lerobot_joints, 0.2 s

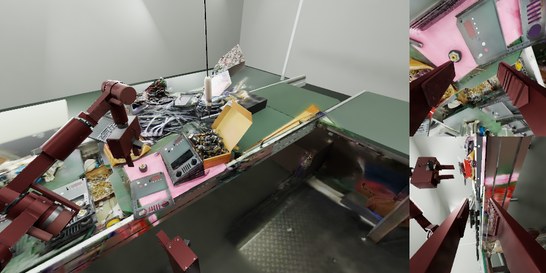R joints 93 -100 -120 -89 61 15 16, 412 135 37, 72 69 -11, -10 -6 -99, 26. L joints 2 85 -45 -56 -51 115 57, 676 287 141, 1 0 -100, -100 6 -1, 55. Base. Camera 139 0 638, 81 -1 -58, -1 -100 0
{"right_j1.pos": 93.4, "right_j2.pos": -100.2, "right_j3.pos": -120.0, "right_j4.pos": -89.3, "right_j5.pos": 61.1, "right_j6.pos": 14.7, "right_j7.pos": 16.5, "right_grip.pos": 28, "left_j1.pos": 2.5, "left_j2.pos": 85.0, "left_j3.pos": -44.7, "left_j4.pos": -56.3, "left_j5.pos": -50.7, "left_j6.pos": 114.8, "left_j7.pos": 56.9, "left_grip.pos": 60, "forward.pos": 0.0, "left.pos": 0.0, "turn_left.pos": 0.0}

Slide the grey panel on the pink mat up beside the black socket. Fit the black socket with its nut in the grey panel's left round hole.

{"right_j1.pos": 93.4, "right_j2.pos": -100.2, "right_j3.pos": -120.0, "right_j4.pos": -89.3, "right_j5.pos": 61.1, "right_j6.pos": 14.7, "right_j7.pos": 16.5, "right_grip.pos": 28, "left_j1.pos": 2.4, "left_j2.pos": 85.0, "left_j3.pos": -44.7, "left_j4.pos": -56.3, "left_j5.pos": -50.8, "left_j6.pos": 114.8, "left_j7.pos": 56.9, "left_grip.pos": 59, "forward.pos": 6.6, "left.pos": 6.9, "turn_left.pos": -0.9}
